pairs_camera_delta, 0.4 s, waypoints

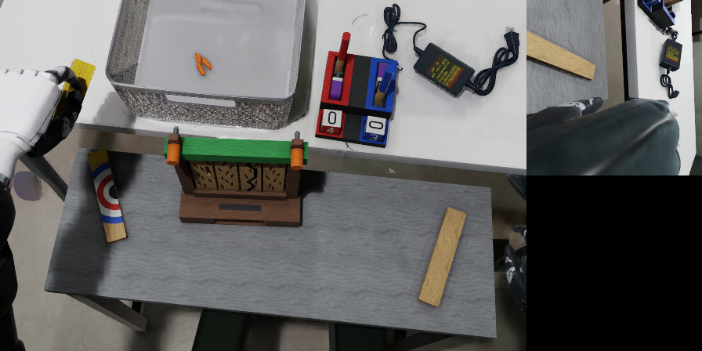R 369 95 857, -31 -52 80, 12 -85 -51, 26, tips -29 86 167, -31 136 176, -32 98 117, -51 101 113, -69 103 108. L -237 -101 745, 29 -22 93, 7 -97 -25, 16, tips -12 101 167, -14 139 177, 0 104 118, 20 108 119, 38 109 119. Camera 875, 0 -36 -93

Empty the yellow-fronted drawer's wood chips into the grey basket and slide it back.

R: position x=+0 y=+0 z=+0 rotation rx=+0.0 ry=+0.0 rz=+0.0 grip=+6 index index_x=+0 index_y=+0 index_z=+0 | L: position x=-2 y=+68 z=+49 rotation rx=+4.9 ry=-8.7 rz=+4.3 grip=-16 thumb thumb_x=+0 thumb_y=+0 thumb_z=+0 index index_x=+0 index_y=+0 index_z=+0
